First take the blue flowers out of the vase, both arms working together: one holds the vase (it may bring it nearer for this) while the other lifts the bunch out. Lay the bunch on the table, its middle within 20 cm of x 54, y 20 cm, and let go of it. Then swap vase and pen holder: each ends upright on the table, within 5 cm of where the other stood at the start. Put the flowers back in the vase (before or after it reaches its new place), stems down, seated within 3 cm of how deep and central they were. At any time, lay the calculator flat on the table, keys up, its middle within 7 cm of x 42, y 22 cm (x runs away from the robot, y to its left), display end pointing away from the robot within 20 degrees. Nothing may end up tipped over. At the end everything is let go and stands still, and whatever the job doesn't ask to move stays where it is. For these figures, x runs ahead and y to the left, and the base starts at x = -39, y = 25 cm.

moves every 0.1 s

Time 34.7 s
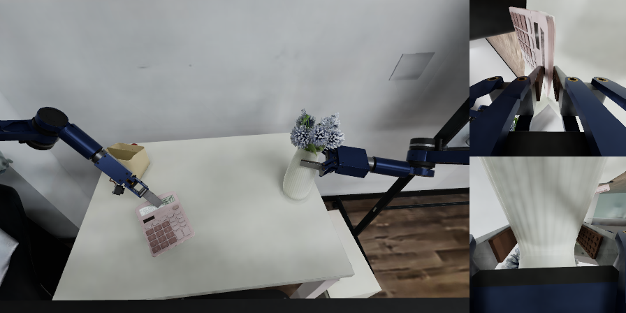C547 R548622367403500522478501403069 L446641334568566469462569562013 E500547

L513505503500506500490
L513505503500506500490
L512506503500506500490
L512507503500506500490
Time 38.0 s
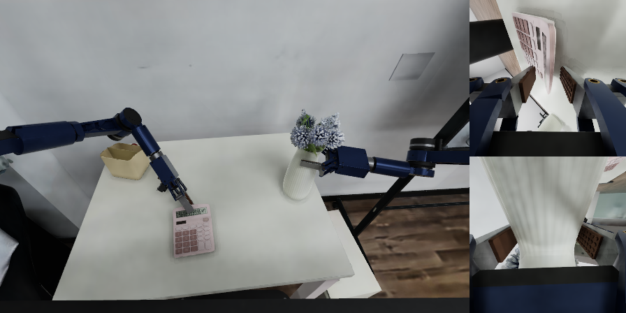C547 R548622367403499522478501403069 L465660341552566446487569571037 E500547

L496494505
L496494505
L496494505
L497495504
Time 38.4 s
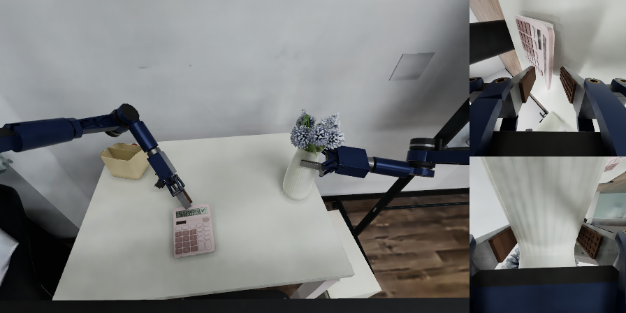C547 R548622367403499522478501403069 L463658342552566446487569571037 E500547

L498495503
L497496503
L497496503
L498497502
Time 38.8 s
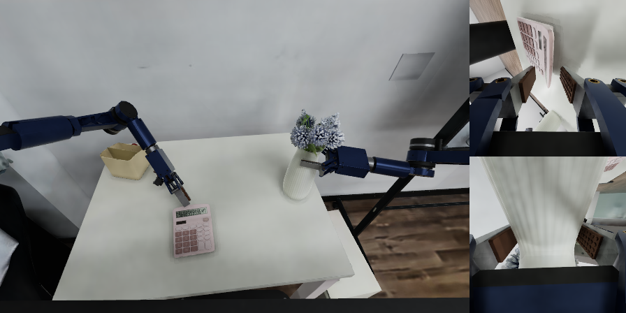C547 R548622367403499522478501403069 L462656343552566446487569571037 E500547

L499497501500500500538
L500496501500500500538
L500496501500500500527
L499496500500500500509
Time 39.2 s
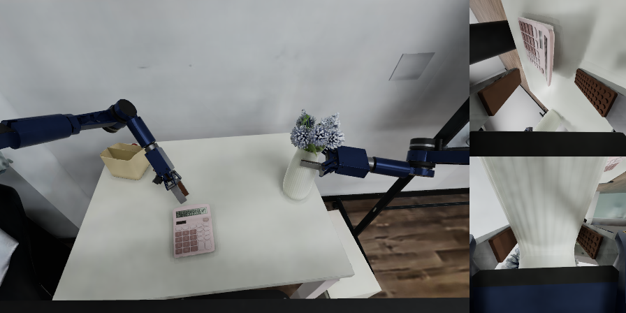C547 R548622367403499522478501403069 L462655344552566446487569571074 E500547

L499497500
L500497501
L500497501
L500497500
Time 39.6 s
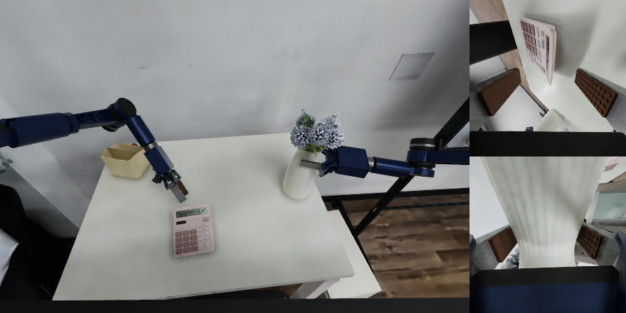C547 R548622367403499522478501403069 L462654344552566446487569571075 E500547

L500497500
L499497500
L499497501
L500497501
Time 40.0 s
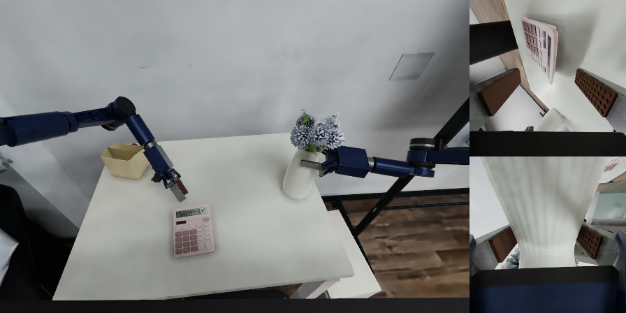C547 R548622367403499522478501403069 L462653344552566446487569571075 E500547

L500497500
L499497500
L499498501
L500499501
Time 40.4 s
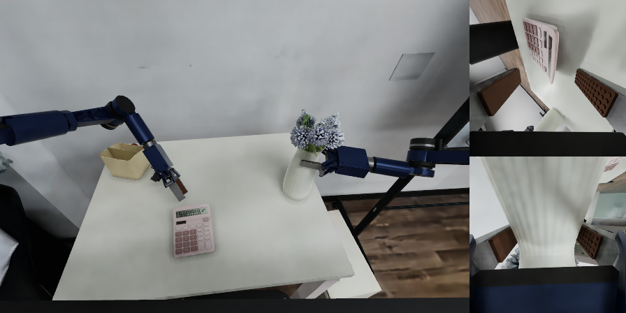C547 R548622367403499522478501403069 L461652344552566446487569571075 E500547

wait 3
L504497500501500499500
L514493500502501494500
L526487501504502488500
L537481503507503483500
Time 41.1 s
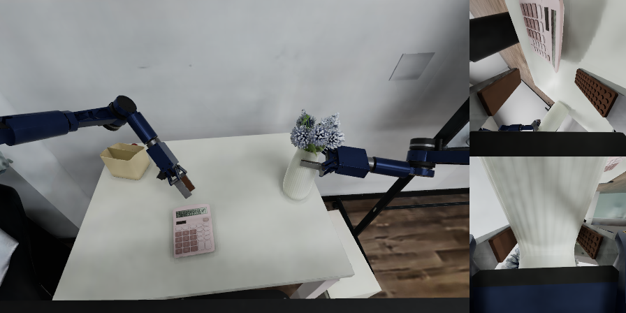C547 R548622367403499522478501403069 L470648346560561448498566575075 E500547

L547474503509503479500
L552469503509502477500
L555463504511502475500
L555458506512500474500
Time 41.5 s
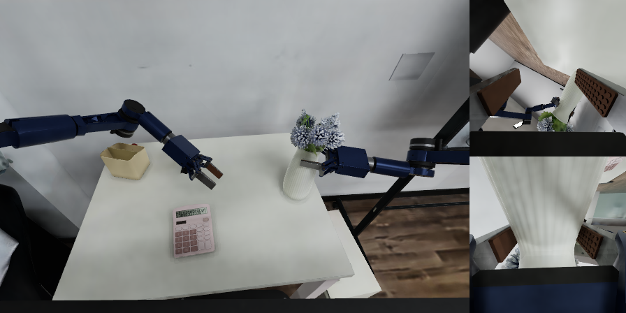C547 R548622367403499522478501403069 L492634348578544455521548585075 E500547

L554454508512498473500
L548455510512497475500
L544456511512495477500
L539458512511493480500
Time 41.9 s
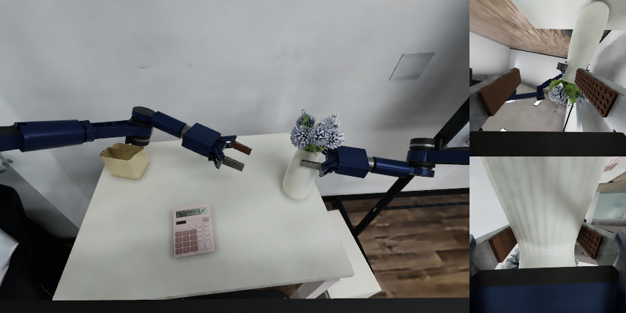C547 R548622367403499522478501403069 L513614353592520467529521594075 E500547

L533462513510492483500
L527467513508493485500
L520474512506494488500
L516481510505494491500
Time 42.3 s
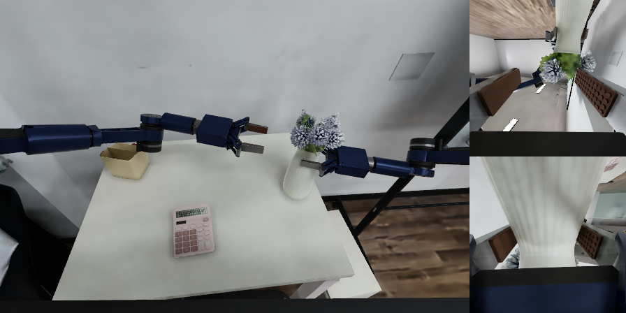C547 R548622367403499522478501403069 L524602359598504479521503598075 E500547

L511487507504495495500
L506492504502497497500
L502496500
hold
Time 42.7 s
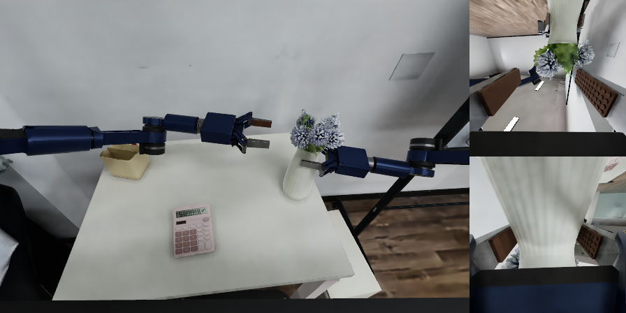C547 R548622367403499522478501403069 L526599360598500482518500598075 E500547

hold
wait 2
L506499499
L512499497
L514499496
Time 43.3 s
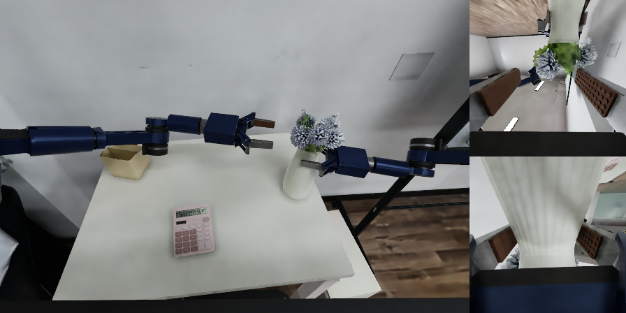C547 R548622367403499522478501403069 L529599360598500483517500598075 E500547

L514499496
L514498496499499500500
L514498496
L514498496
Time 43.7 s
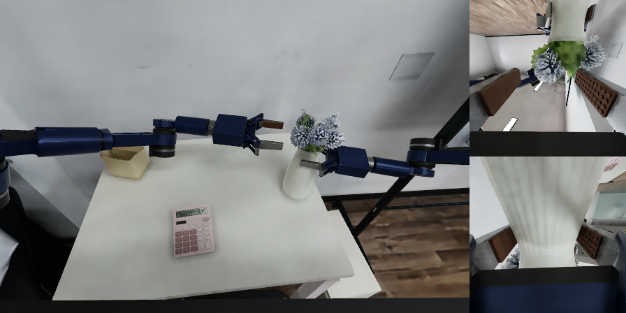C547 R548622367403499522478501403069 L535598358599500483517501599075 E500547

L511499497
L510499497
L512499497
L514499497
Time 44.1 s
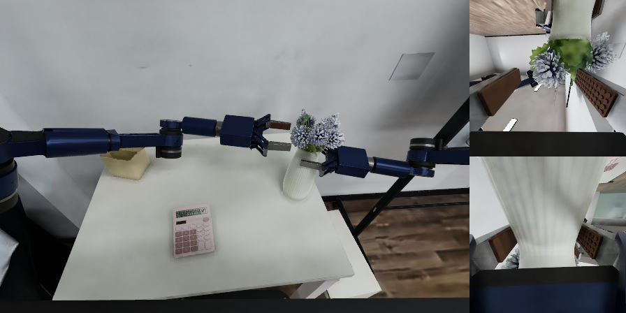C547 R548622367403499522478501403069 L540598357599500483517501599075 E500547

L514499497
L515499497
L512499497
L506499498500500500492
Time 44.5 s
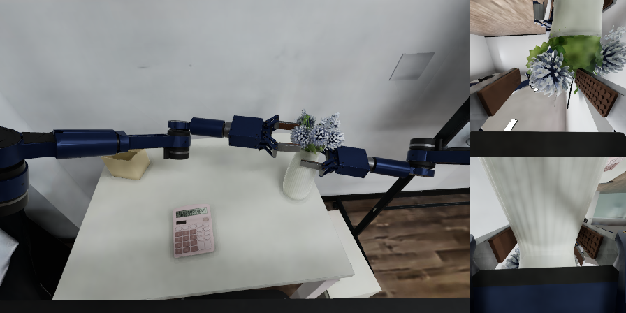C547 R548622367403499522478501403069 L545598356599500483517501599074 E500547

L501499499500500500492
L500500500500500500484
L500500500500500500484
L500499500500500500484
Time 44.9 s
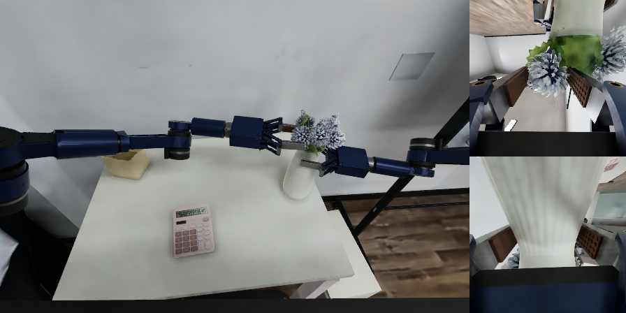C547 R548622367403499522478501403069 L545598356599500484516501599055 E500547

L500499500500500500484
L500500500500500500484
L500499500500500500484
L500499500500500500484
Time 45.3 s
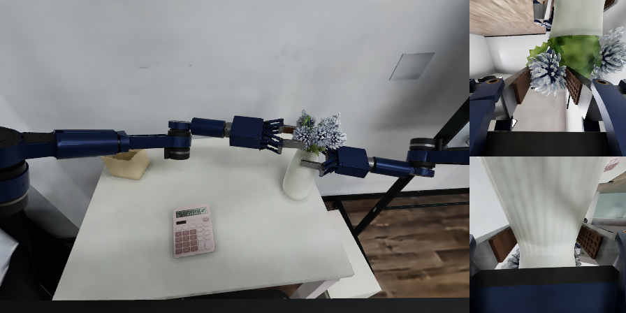C547 R548622367403499522478501403069 L545598356599500484516501599045 E500547

L500500500500500500492
L500500500500500500492
L500493500500500500492
L500487500
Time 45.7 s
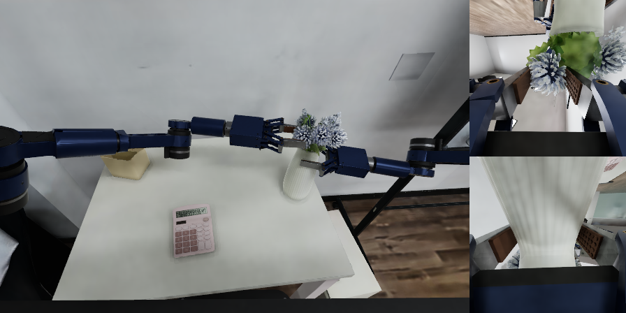C547 R548622367403499522478501403069 L545597356599500484516501599045 E500547

L500485500
L500485500
L500485500
L500485500500499500490
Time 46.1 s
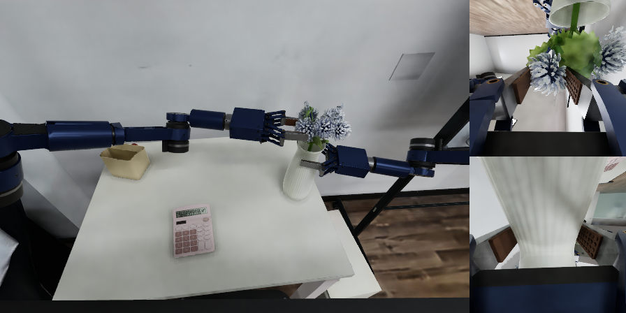C547 R548622367403499522478501403069 L545591356599500484516501599045 E500547

L500485500
L500486500
L500486500
L500486500500499500490
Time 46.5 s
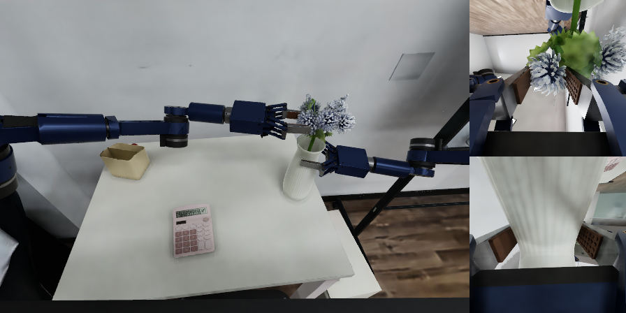C547 R548622367403499522478501403069 L545586356599500484516501599045 E500547

L500485500
L500485500500499500490
L500485500
L500485500500499500490
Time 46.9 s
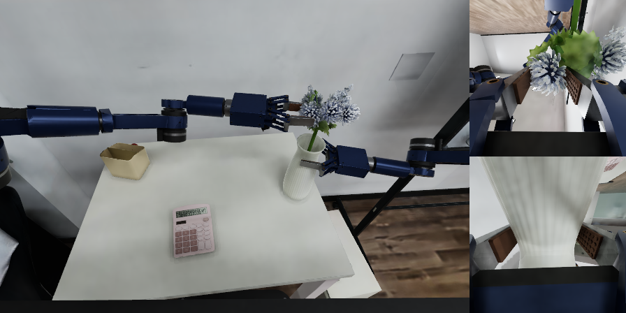C547 R548622367403499522478501403069 L546579356599500486514501599045 E500547

L500485500
L500485500
L500486500500499500490
L500485500
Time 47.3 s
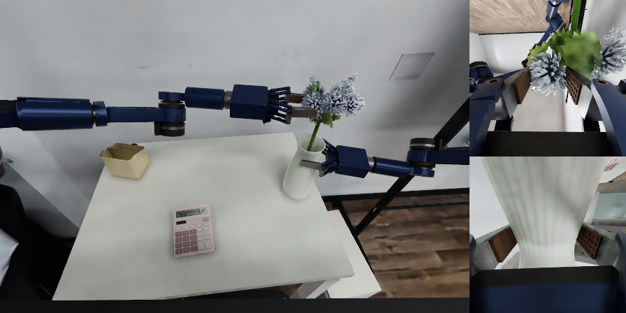C547 R548622367403499522478501403069 L546573356599500488512501599045 E500547

L500485500500499500490
L500485500
L500485499500499500490
L500485500
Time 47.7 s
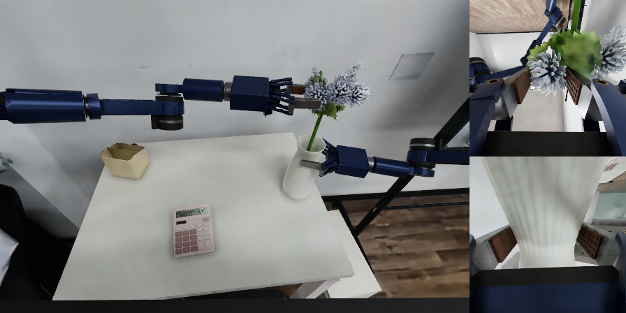C547 R548622367403499522478501403069 L546567356599500489511501599045 E500547

L500485500500499500490
L501486500
L500486499501499499490
L500485500
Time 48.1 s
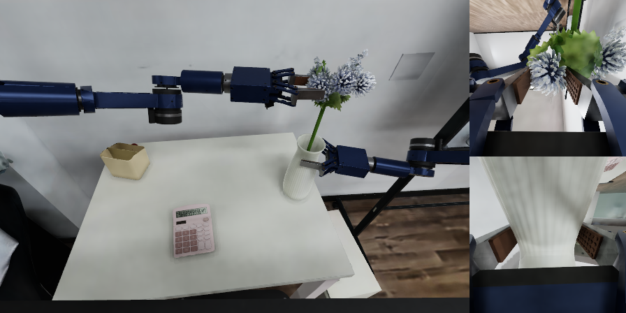C547 R548622367403499522478501403069 L546561356600500491509501600045 E500547

L500485500500499500490
L500485500
L500485500500499500490
L500485500
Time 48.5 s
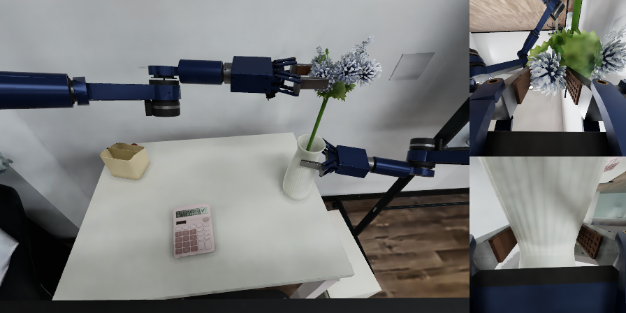C547 R548622367403499522478501403069 L546555356600500492508501600045 E500547

L500485499
L501486500500499500490
L501486500
L500485500
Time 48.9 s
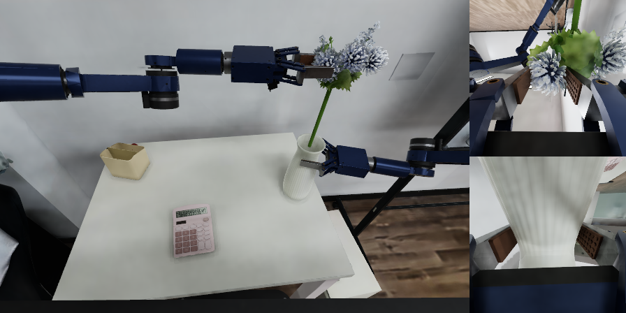C547 R548622367403499522478501403069 L546549356600500493507501600045 E500547

L500485500500499500490
L500485500
L500485500
L500485500500499500490
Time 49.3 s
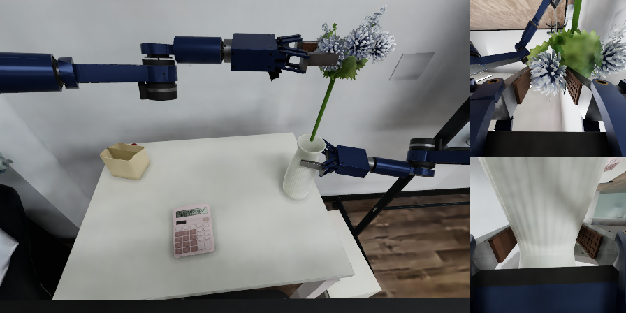C547 R548622367403499522478501403069 L546544356600500494506501600044 E500547

L500485500
L500486499
L500486500
L500485500
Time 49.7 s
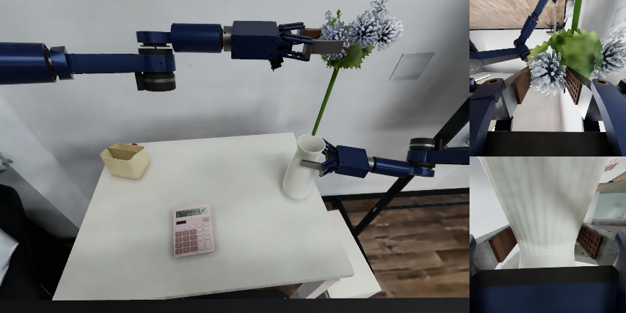C547 R548622367403499522478501403069 L546538355600500494506502600044 E500547

L500485500
L500485500
L500485501501499500490
L500485500
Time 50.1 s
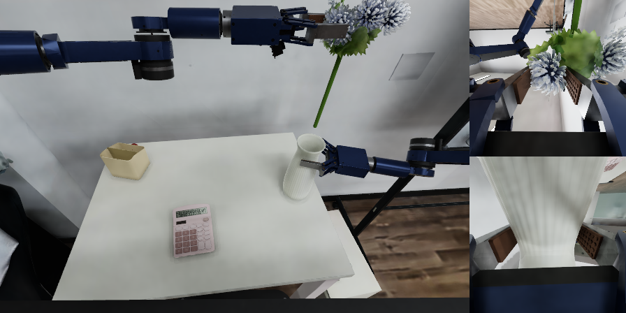C547 R548622367403499522478501403069 L546532356600500495505501600044 E500547

L500484500
L500485500
L500492500
L500498500
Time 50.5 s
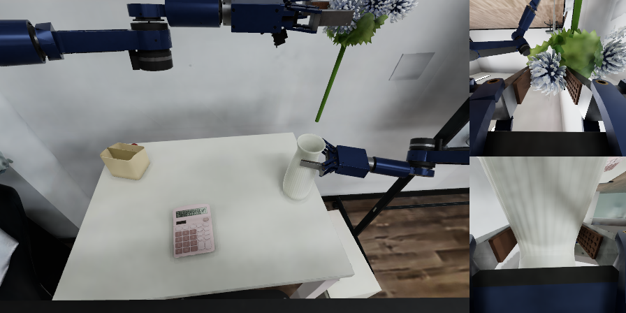C547 R548622367403499522478501403069 L546528356600500495505501600044 E500547

hold
hold
L500500502500499500490
L500501508499497500490
L500504516498494500490
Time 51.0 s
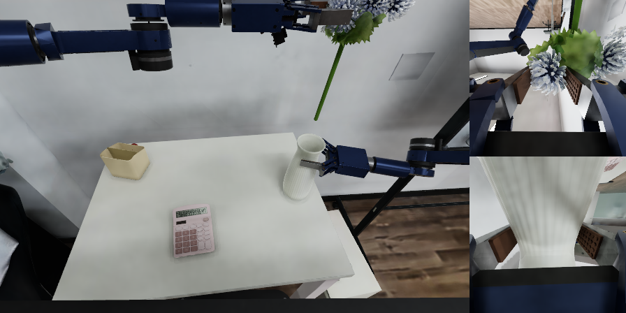C547 R548622367403499522478501403069 L546528358600500499501501600044 E500547

L499507524498491501490
L498512529498489502490
L495518534497486503490
L492526538496485505490
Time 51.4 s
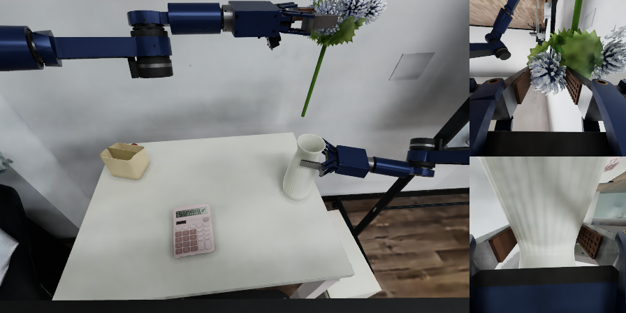C547 R548622367403499522478501403069 L545533370599503515485504599044 E500547

L488534538495484507490
L482543538494483510490
L477553533493483512490
L471561528493484515490
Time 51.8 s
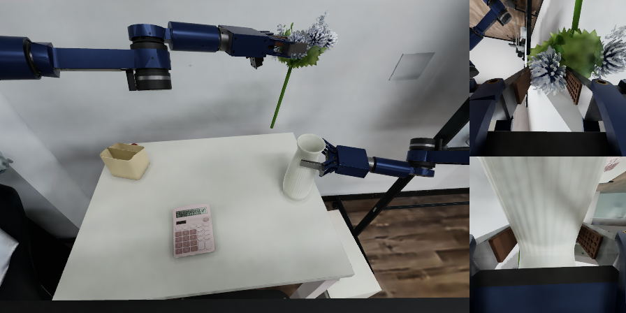C547 R548622367403499522478501403069 L536555388588523541456508590044 E500547

L466569520491486518490
L460574510489487519490
L455576500489489521490
L451577489489492523490
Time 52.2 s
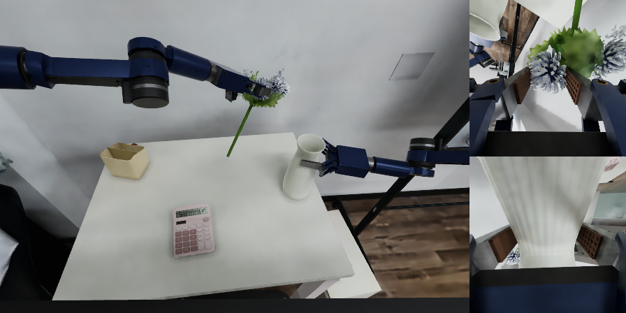C547 R548622367403499522478501403069 L517588391567554550438504579044 E500547

L448573480489494523490
L446569470488496523490
L446562464487498523490
L447554460487500522490
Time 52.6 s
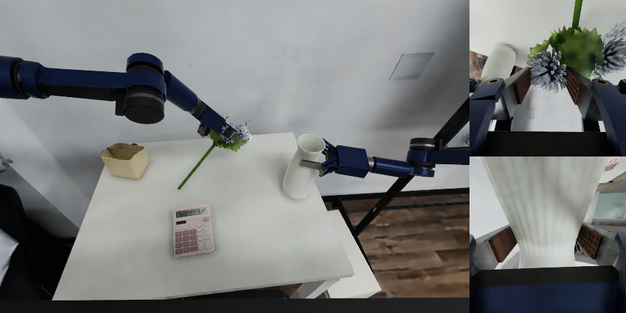C547 R548622367403499522478501403069 L494617378540582540435495576044 E500547

L450544458489501520490
L454535459489502517490
L460527463490503514490
L467519470492502512490
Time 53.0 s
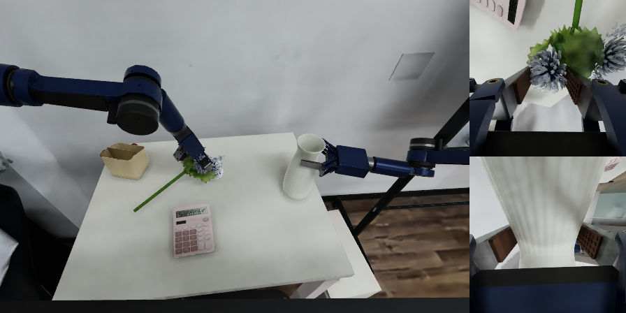C547 R548622367403499522478501403069 L475631361519595525438492578044 E500547

L477512479495502509490
L488506488497502504490
L496502495
hold
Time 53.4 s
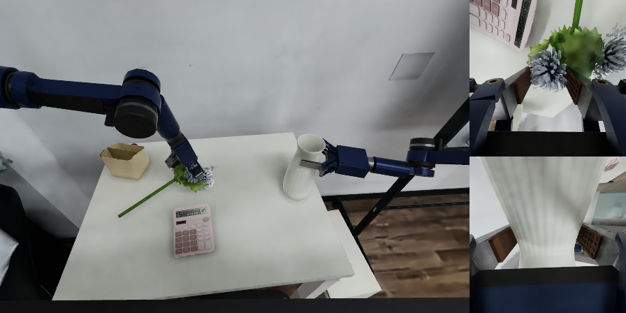C547 R548622367403499522478501403069 L470634357514597521441491580044 E500547

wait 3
L500506500501500500490
L501511501502499500490
L501514500503499500490
L501514500
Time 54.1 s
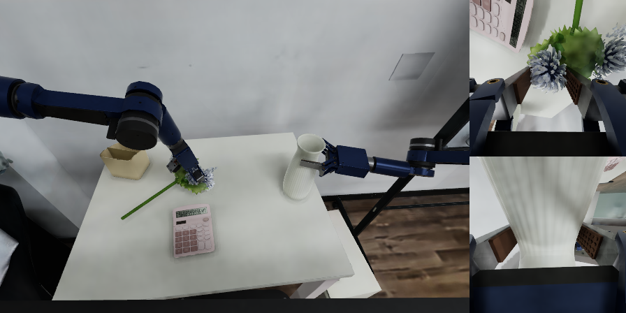C547 R548622367403499522478501403069 L470638357514596524440489579044 E500547

L501514500502500500490
L502513500503500499490
L501514499
L499514499
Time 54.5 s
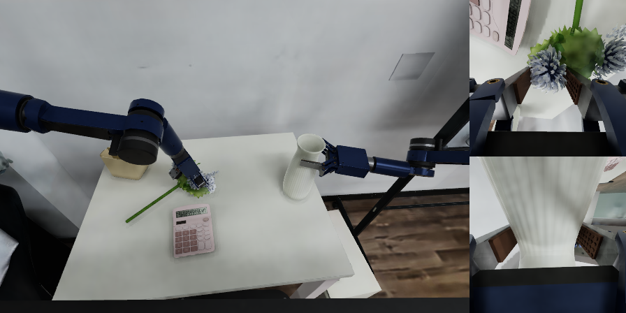C547 R548622367403499522478501403069 L471644357515595527440487579044 E500547

L500509499
L500506500
L500508500
L500509499
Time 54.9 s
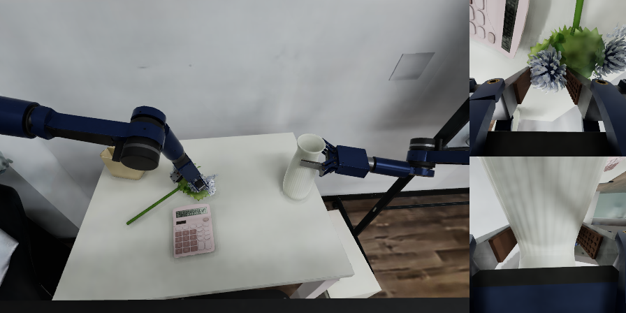C547 R548622367403499522478501403069 L471648357514595527440487579044 E500547

L500509499
L500505500500499500523
L500501500500499500523
L500500499500500500518
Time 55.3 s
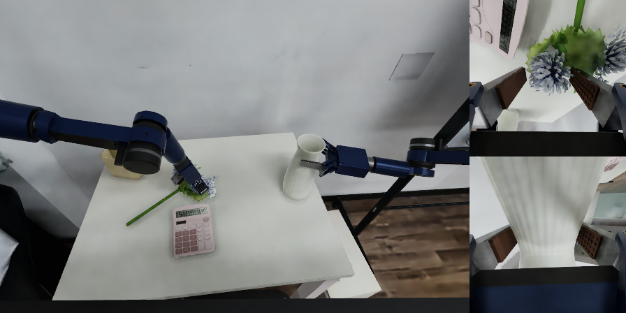C547 R548622367403499522478501403069 L471650357514595527439487578064 E500547

hold
hold
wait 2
L499494499
L498488497
